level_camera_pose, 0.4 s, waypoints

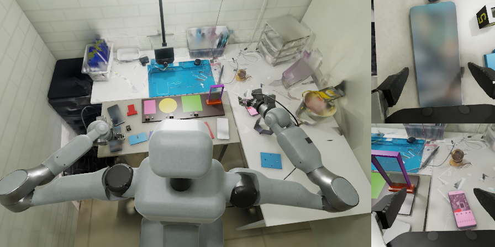R 351 941 722, -16 56 81, 98 -3 22, 100. L -394 1129 530, -5 96 26, 98 0 20, 88. Camera 1140, 1 87 50, 100 -1 0
R588735431484556581598497522100 L401782382495596526598500520088

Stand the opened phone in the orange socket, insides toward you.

L402783382495597526598499520088
